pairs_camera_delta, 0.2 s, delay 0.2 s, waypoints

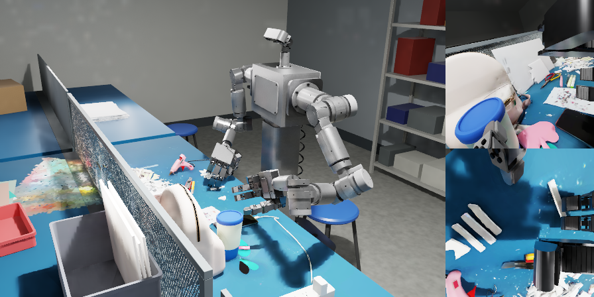R -14 144 2004, -13 85 51, 67 -31 68, 74, tips -60 -52 145, -81 -137 145, -57 -156 143, -5 -90 65. L 68 181 1509, -88 44 -20, -36 -32 87, 129, tips -62 47 147, -95 192 126, -73 218 119, -11 105 32. Camera 855, 0 -94 -34

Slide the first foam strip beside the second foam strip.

R: position x=-5 y=-5 z=+13 rotation rx=+0.3 ry=-0.4 rz=+0.0 grip=+1 thumb thumb_x=+1 thumb_y=+0 thumb_z=+0 index index_x=+0 index_y=+0 index_z=+0 middle middle_x=+0 middle_y=+0 middle_z=+0 ring ring_x=+0 ring_y=+0 ring_z=-1 | L: position x=+0 y=+0 z=+0 rotation rx=+0.0 ry=+0.1 rz=-0.1 middle middle_x=+0 middle_y=+0 middle_z=+0
